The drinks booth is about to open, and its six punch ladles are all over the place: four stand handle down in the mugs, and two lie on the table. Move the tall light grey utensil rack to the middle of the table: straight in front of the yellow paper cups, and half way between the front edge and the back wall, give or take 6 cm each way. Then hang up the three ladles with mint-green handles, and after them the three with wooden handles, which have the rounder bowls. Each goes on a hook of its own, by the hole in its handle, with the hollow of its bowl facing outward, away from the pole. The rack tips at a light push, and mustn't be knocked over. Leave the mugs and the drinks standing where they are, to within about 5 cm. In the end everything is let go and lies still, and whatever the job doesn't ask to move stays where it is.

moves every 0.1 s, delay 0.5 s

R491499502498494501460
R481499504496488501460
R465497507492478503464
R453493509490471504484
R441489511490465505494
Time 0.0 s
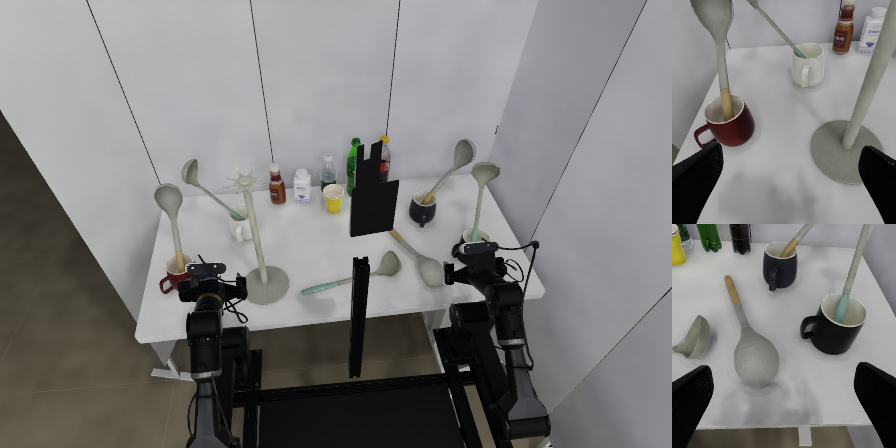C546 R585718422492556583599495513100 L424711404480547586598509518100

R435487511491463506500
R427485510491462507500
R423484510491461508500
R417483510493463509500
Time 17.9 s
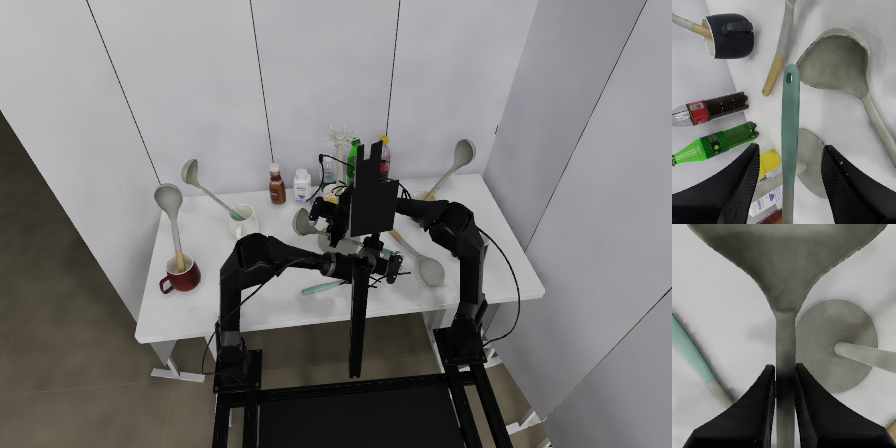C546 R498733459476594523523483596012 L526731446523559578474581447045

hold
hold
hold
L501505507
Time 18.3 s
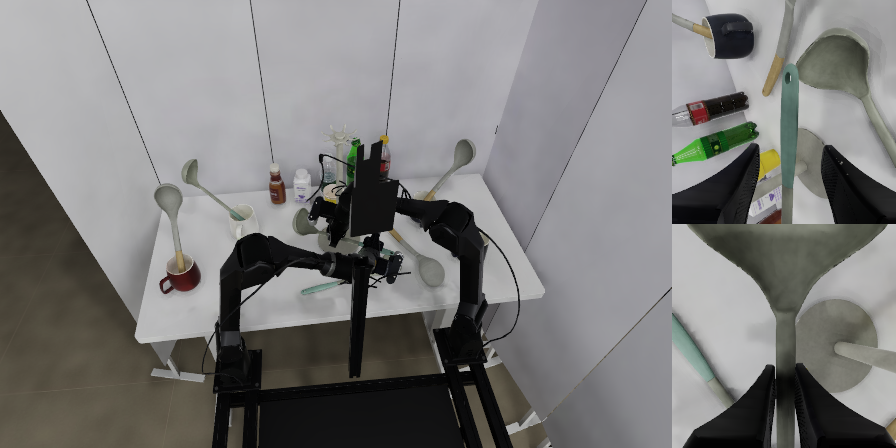C546 R498733459476595522523483596012 L526731446523559578474581447045

L503510515
L505514521
L506515524
L507514520
L507512517
L506507510499502498460
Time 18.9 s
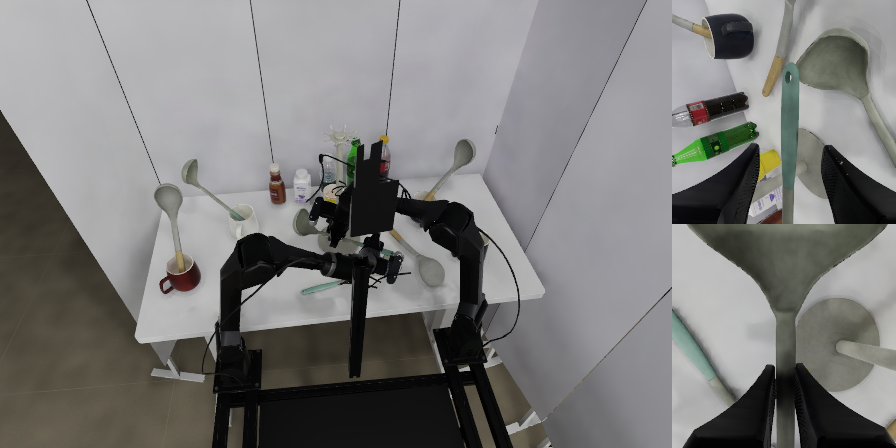C546 R498733458477595522523484596012 L526731447522558578473581447045

L504503505499502498460
L502501502499501498470
L501501501499501499486
L501501501499501499487
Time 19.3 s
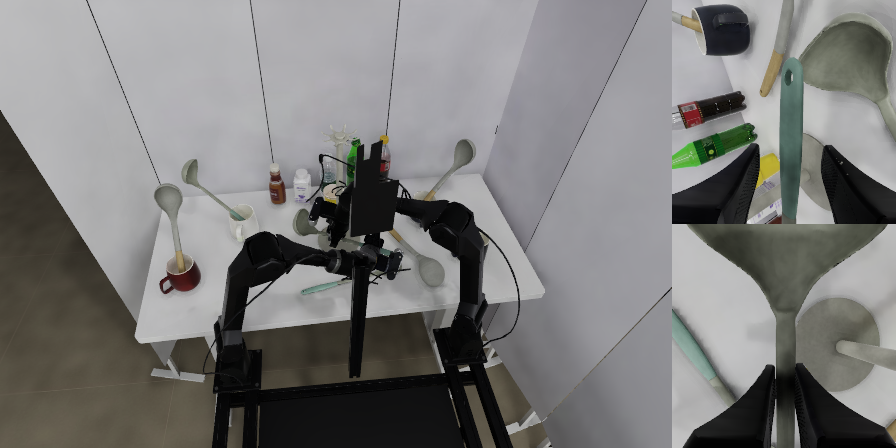C546 R498733458477595522523484596012 L527736454521558578473581447045

L501501501499501499487
hold
hold
hold
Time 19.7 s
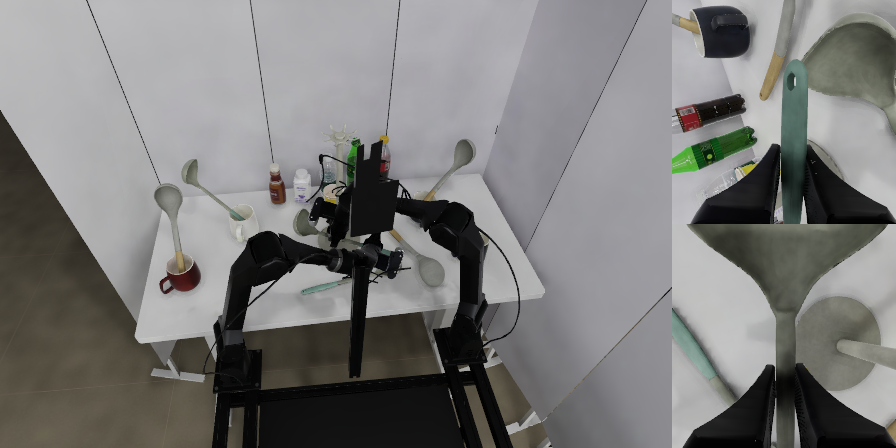C546 R498733458477595522524484596012 L528737456522558578474581447014

hold
hold
hold
hold
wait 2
